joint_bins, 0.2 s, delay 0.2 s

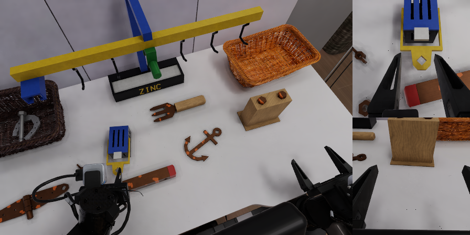R joints -1 0 0 2 1 0, 127 -330 110, 100 0 -7, 0 -100 1, 97. L joints -46 83 -23 -26 26 -16, 273 162 82, 79 -21 -57, -26 -97 0, 38. Camera 89 50 655, 43 -16 -89, -34 -94 0

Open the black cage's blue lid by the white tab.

128 128 128 128 128 128 255 127 130 129 126 129 127 102
